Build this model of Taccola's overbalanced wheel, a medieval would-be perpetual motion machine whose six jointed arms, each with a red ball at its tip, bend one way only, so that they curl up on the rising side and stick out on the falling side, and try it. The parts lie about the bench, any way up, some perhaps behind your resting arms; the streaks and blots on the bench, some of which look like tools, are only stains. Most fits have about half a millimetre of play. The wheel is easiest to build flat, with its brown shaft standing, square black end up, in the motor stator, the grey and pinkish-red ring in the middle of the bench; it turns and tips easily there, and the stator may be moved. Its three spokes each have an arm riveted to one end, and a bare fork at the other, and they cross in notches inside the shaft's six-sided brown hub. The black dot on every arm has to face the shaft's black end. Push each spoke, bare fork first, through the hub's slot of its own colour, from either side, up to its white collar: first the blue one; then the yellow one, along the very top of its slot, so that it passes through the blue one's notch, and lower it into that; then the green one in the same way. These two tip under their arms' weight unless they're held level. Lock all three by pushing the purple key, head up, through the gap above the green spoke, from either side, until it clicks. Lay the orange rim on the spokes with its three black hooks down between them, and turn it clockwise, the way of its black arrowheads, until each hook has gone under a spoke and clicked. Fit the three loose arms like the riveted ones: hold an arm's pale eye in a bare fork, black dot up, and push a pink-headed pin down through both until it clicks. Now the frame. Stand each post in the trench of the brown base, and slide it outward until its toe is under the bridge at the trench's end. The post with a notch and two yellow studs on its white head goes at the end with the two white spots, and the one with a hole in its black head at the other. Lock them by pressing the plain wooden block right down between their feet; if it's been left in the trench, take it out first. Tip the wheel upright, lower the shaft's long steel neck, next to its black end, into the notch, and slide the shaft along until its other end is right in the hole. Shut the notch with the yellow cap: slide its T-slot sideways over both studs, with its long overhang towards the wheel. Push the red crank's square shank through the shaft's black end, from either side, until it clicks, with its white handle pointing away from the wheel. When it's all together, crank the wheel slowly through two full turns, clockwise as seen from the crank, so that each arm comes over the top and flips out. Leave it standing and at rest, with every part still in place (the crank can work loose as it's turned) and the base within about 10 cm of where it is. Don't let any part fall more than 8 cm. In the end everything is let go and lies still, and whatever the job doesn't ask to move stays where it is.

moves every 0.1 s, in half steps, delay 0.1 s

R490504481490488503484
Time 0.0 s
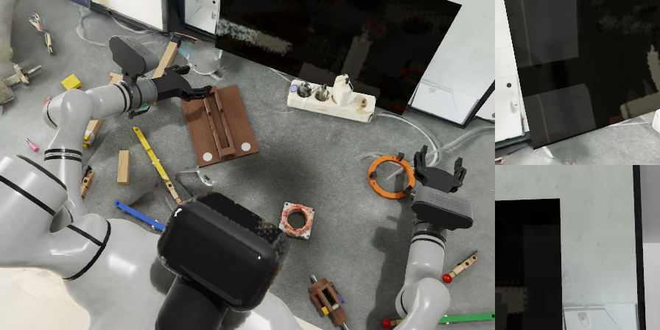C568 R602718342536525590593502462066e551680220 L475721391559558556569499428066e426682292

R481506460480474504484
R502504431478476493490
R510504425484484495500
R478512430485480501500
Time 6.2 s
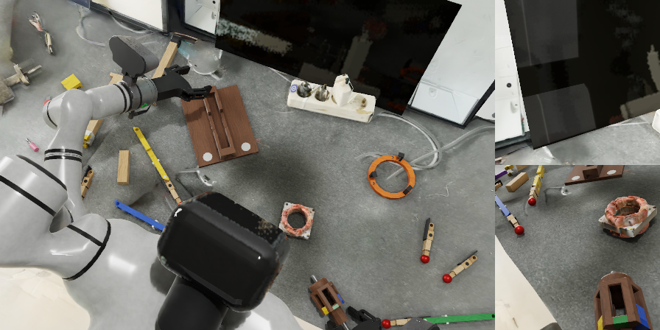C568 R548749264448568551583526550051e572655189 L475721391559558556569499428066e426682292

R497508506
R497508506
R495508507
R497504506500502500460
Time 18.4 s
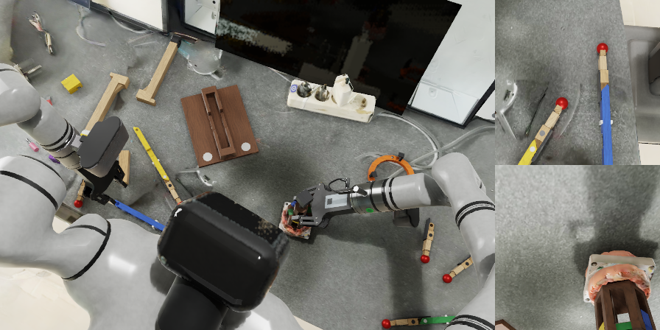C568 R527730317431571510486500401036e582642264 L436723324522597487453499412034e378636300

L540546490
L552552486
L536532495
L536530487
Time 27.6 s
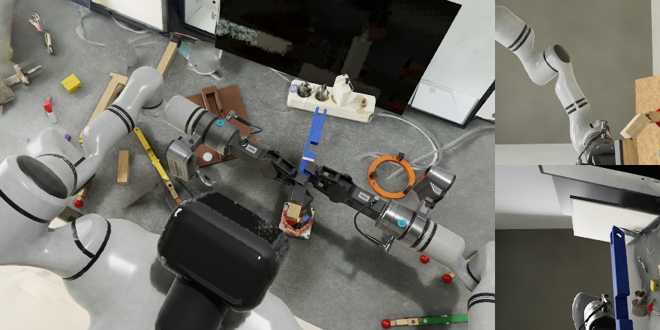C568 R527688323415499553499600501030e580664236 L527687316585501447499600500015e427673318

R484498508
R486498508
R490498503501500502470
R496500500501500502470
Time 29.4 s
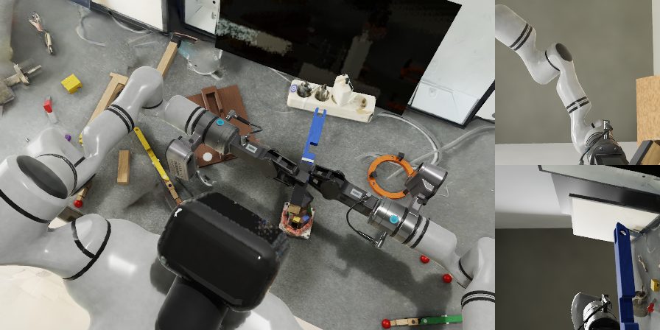C568 R524688324415499553499600501012e580664236 L527687316585500448500600500032e427673319

L457504525
L462504523
L472504515
L477502512
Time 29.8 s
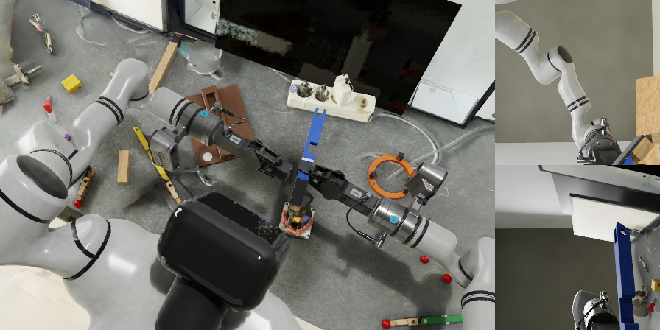C568 R524688324415499553499600501012e580664236 L519687321585500448500600500032e425671321

L481504510
L482504509
L486502508
L486502508
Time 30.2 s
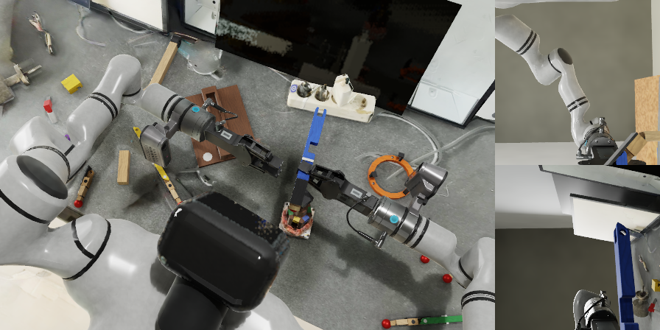C568 R524688324415499553499600501012e580664236 L516687323585500448500600500032e424670322

L486502508
L486504508
L489502506
L494502501
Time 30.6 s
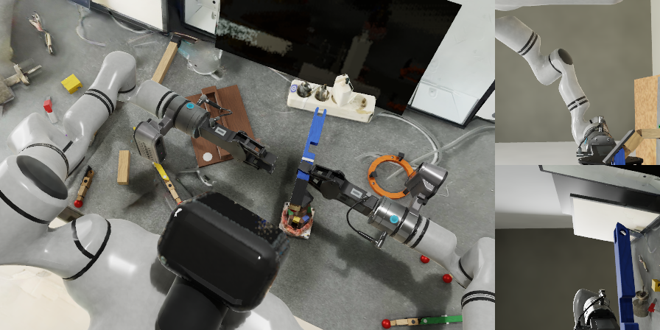C568 R524688324415499553499600501012e580664236 L513687324585500448500600500032e423669323

hold
L499504498
L499504498
L499504498
L499504498
L499504498
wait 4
R504494498506500486490 L478502514491502514515
R506488494511500469490 L458504527485504526515
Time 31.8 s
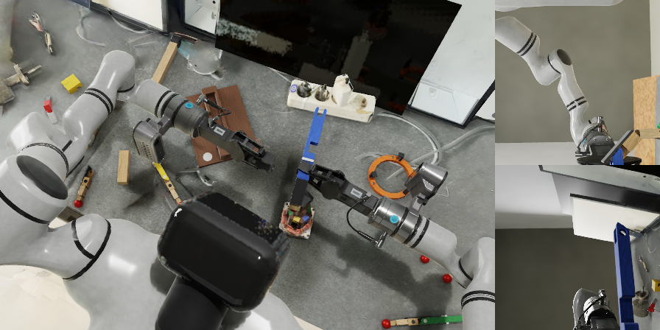C568 R524688324415500553501600502012e581664235 L512688325585501447498600498035e423668324

R516492487511500462490 L454504533485504531510
R524500481509500461490 L459504529483504532500
R530506475506500460490 L469506526486502533500
R533508473508498460490 L474510523486502533500
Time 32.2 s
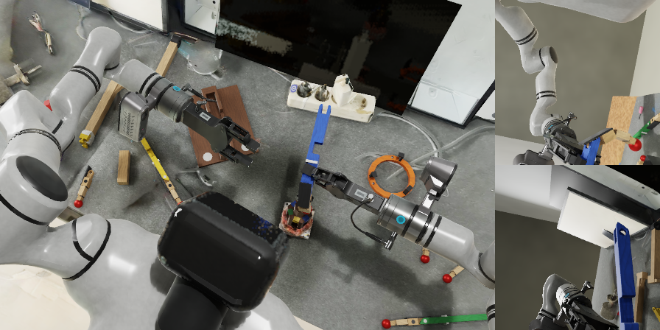C568 R526686322417517553526596509012e587657228 L504689330582513444475596485047e420662330

R536514469508498460490 L481512519487502534500
R537514467506496460490 L486512516487500534500
R540518465503494460490 L495512512490500532500
R543520466503494460490 L498516510488498533500
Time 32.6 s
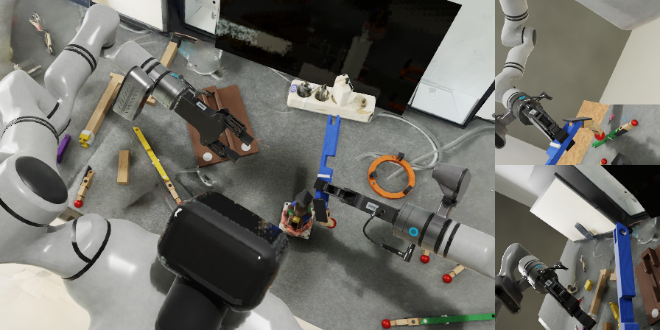C568 R533688315423537552551585515012e593646220 L500692333577526441452584475047e420656335

R541524462502492461490 L506516508488498533500
R543526461500492462490 L511518503491496534500
R543528461500490462490 L518516500493496533500
R543532461500488462490 L520518499490496532500
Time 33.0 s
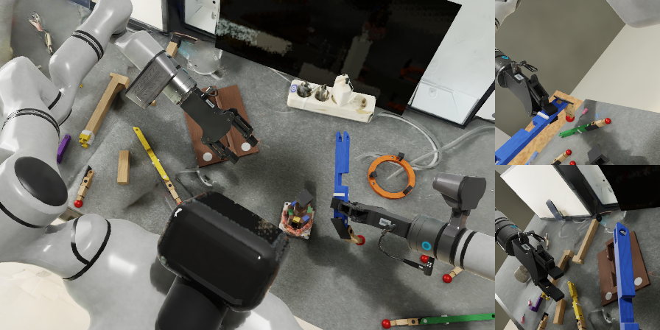C568 R540691309431554549569570520012e596637216 L501695334571538440435569467047e422653338

R543534461500488462490 L526518493490494532500
R541536462500486462490 L531518490493492533500
R541538462498486462490 L535518486493492533500
R541540462496484463490 L539518484493492533500
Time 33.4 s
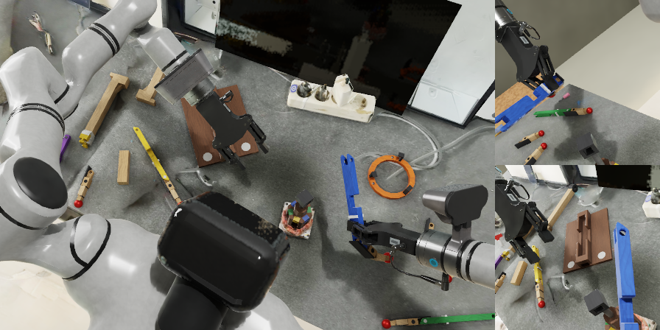C568 R549699299446573542584547527012e597627213 L507700332561552440421544457047e426651341

R538544466496482463490 L546518475495492532500
R538546469496482463490 L551516473494490531500
R532550471497480465490 L555516468494488531500
R531552474495478466490 L558518464496488531500
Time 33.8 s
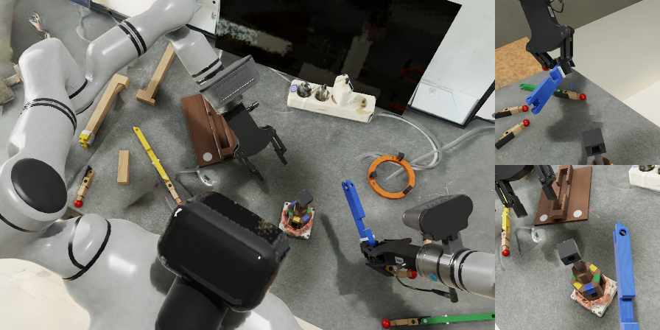C568 R555708292460585534589528535012e598622214 L514704328553561441417523449047e432649343

R525558480495476469490 L560516459497490529500
R519556485497476472490 L556512461497490524500
R509536491498484483490 L539506472498496513500
R503530496498486488490 L520506482
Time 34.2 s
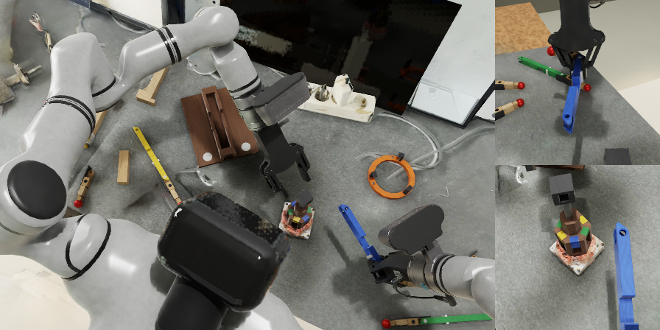C568 R562720287476594525587509549012e599623220 L526707320543570443420501440047e444647343

R502534499497486486490 L510512490
R501534497498486488490 L509512491
R498526501500488491490 L507508492
R499522498498492492490 L505506493
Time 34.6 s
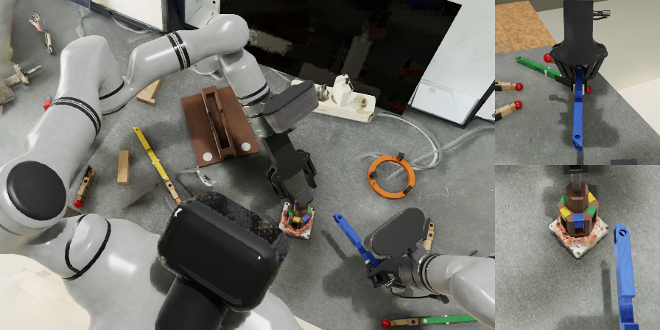C568 R563726286482596522582502556012e599626224 L528709318542571443420500441047e446648343

R500514500499494494490 L503504496
R499506503 L503506494
L507508492
L506510490
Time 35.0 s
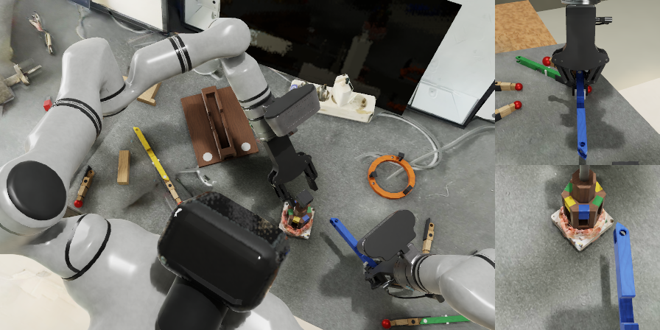C568 R563729286485597520581500559012e599628226 L529711317542571443420501441047e447649342

L507508492
L507510492
L506506494500498500460
L503502496500498500460
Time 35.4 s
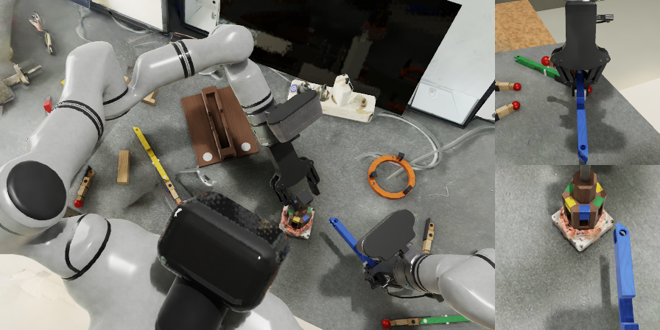C568 R562729286485597520581500559012e599628226 L530713316542571443420500441041e447650341

L500498500500500500465
L500500500500500500477
L500500500500500500477
L500500500500500500477
